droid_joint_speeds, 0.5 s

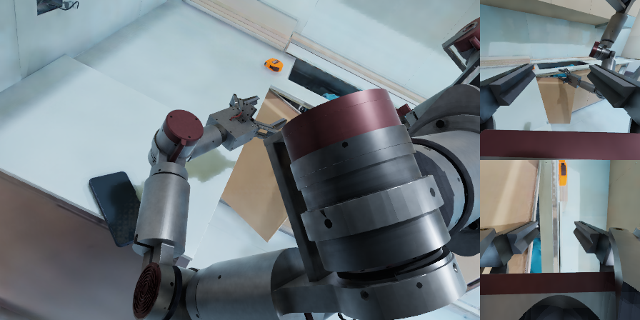R joints 109 -96 -144 -43 -65 105 35, 328 -475 -31, 69 -72 2, -1 1 100, 59. L joints 65 85 -60 -80 -102 46 79, 318 -28 156, 0 -100 -2, -100 0 2, 81. Camera 42 669 621, 28 -69 -66, -70 -62 35

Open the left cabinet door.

[0.01, -0.03, 0.00, 0.03, 0.00, 0.00, 0.01, 0.27, 0.00, 0.00, 0.00, 0.00, 0.00, 0.00, 0.00, 0.00]
